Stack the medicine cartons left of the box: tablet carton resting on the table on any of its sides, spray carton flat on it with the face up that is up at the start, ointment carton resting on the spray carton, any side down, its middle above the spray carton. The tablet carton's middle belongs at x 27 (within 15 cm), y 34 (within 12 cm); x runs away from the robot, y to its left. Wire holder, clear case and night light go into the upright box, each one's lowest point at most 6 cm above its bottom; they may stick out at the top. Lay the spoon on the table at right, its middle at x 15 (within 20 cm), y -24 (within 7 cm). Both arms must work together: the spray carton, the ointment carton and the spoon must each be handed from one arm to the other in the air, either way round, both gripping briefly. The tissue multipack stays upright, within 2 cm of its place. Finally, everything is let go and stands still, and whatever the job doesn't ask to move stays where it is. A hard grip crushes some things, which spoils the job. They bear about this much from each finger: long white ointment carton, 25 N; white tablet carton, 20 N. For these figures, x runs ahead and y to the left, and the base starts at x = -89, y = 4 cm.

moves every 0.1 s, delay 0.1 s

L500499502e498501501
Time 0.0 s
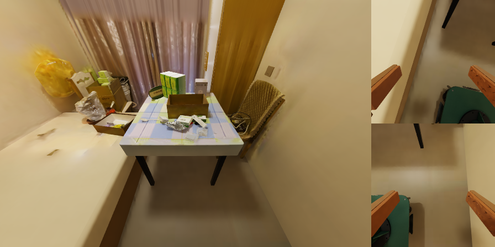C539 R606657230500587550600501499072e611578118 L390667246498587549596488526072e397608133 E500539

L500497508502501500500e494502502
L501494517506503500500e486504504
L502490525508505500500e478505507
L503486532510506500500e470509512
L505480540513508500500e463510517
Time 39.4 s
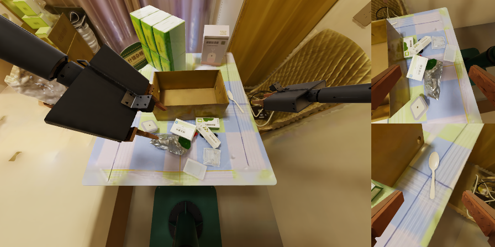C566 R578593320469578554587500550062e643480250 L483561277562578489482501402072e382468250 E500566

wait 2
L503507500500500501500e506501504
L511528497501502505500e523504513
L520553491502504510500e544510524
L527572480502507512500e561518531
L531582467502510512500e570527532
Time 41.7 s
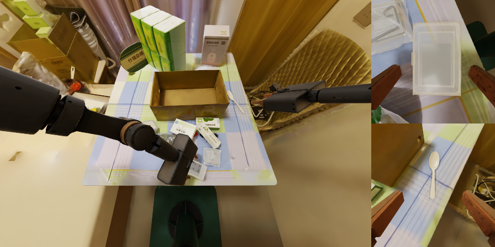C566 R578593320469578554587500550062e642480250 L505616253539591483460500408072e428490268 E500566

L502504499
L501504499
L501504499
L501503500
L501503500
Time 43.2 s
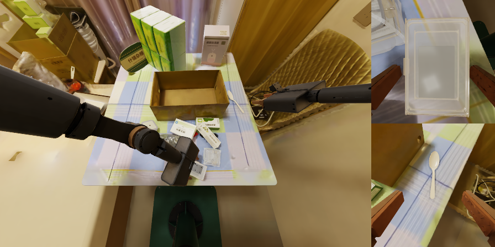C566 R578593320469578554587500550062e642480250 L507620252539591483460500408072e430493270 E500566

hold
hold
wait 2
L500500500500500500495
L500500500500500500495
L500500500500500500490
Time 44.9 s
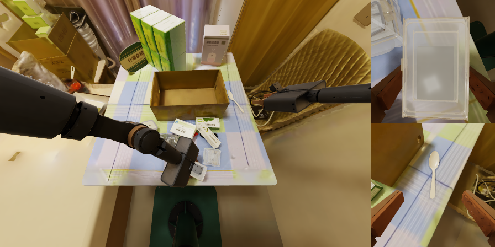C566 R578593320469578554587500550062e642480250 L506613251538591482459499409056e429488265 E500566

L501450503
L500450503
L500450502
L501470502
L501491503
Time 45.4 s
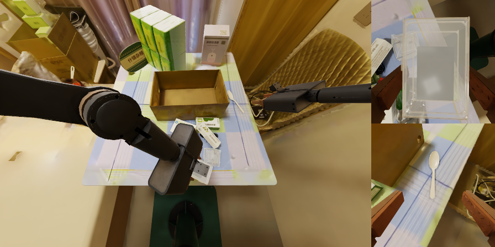C566 R578593320469578554587500550062e642480250 L507589252539591484459501409056e423473253 E500566

hold
hold
hold
L502500505499498500500e500501502
L505500519499494500500e502504504
L509499538499488501500e505507507
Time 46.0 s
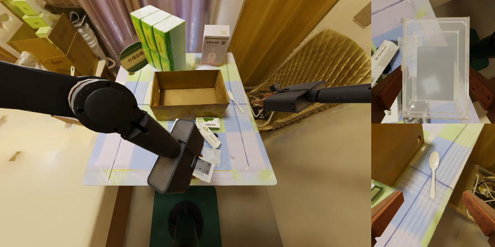C566 R578593320469578554587500550062e642480250 L508589256540591485463500407056e423473253 E500566

L511498555498483501500e508510509
L510498570498480501500e510513511
L506497580499478502500e512515513
L501496585499476502500e513517513
L496494587500476502500e513518514
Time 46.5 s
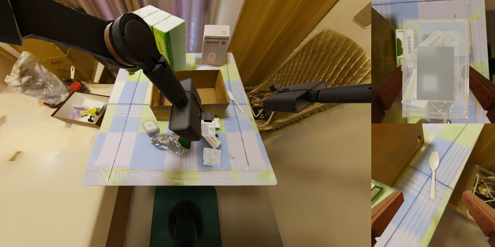C566 R578593320469578554587500550062e642480250 L512587293541591497502496400056e427479259 E500566

L490492584501477502500e513519514
L487491578501478502500e512519513
L485489569501480502500e511519512
L485489558502483502500e510517510
L487490546502486502500e508514508
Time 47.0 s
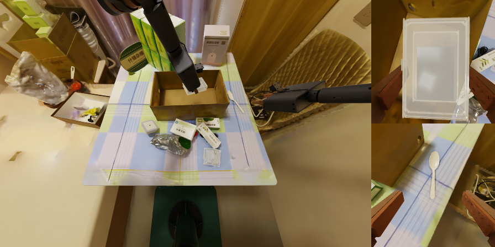C566 R578593320469578554587500550062e642480250 L505580333535593514540499408056e433488265 E500566

L490492533502490501500e506511506
L495496518501494501500e504506503
L498498506e502503501
hold
hold
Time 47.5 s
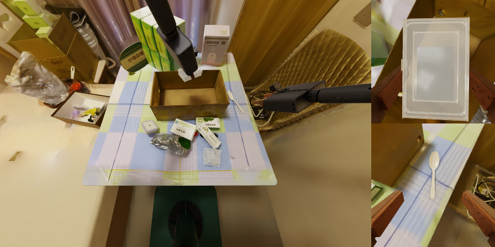C566 R578593320469578554587500550062e642480250 L502578342532593519549501413056e435493267 E500566

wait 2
L500512502e500505504
L501542505e501519512
L501574504e503534520
L500590498e504542522
L499585492e504540518
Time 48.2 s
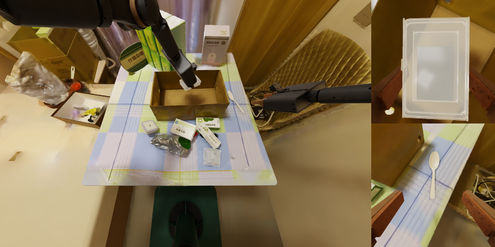C566 R578593320469578554587500550062e642480250 L503604344533592520550501413056e436501272 E500566

L499557492e503528511
L499524495e501512504
L500505499
hold
hold
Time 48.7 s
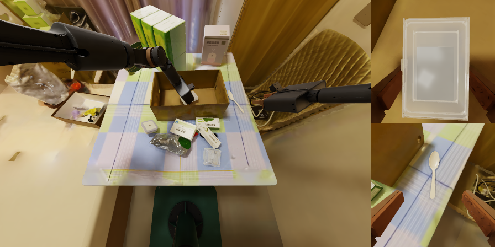C566 R578593320469578554587500550062e642480250 L502619341532593519550500413056e437511276 E500566

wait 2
L500501500
L499502500
L499502500
L500502500
L500503500
L500503500
L500503500
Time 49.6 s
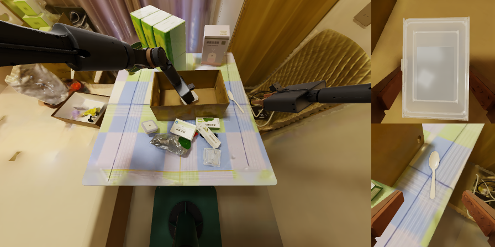C566 R578593320469578554587500550062e642480250 L502620341532593519549501413056e437512277 E500566

L500503500
L500503500
L500502500
L500502500
L500502500
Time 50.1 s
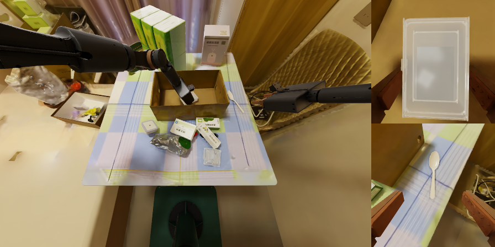C566 R578593320469578554587500550062e642480250 L502621342532593519549501413056e437512277 E500566

L500503500
L500503500
L500500500
L500500500
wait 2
L500500500500500500516
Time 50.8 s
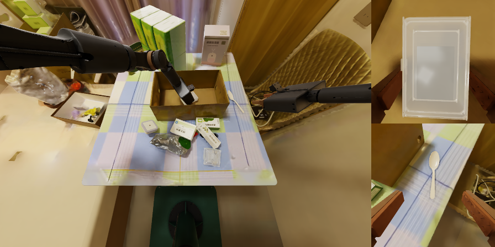C566 R578593320469578554587500550062e642480250 L502621342532593519549501413056e437513277 E500566

L500500500500500500516
L500500500500500500510
hold
L492478495
L485456491
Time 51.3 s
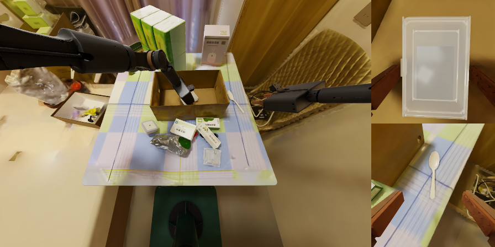C566 R578594320469578554587500550062e642480250 L501621339531594517549500413072e437510276 E500566

L490446497
L497448501
L500450502
L501450502
L500450502
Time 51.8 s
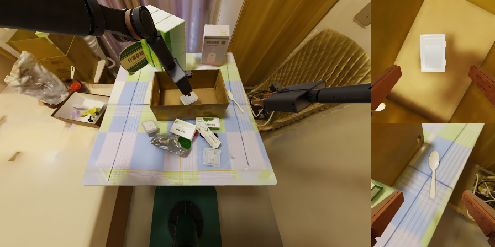C566 R578593320469578554587500550062e642480250 L498594339531593518549500413072e433495270 E500566

L500450502
L500471501
L501491501
hold
hold
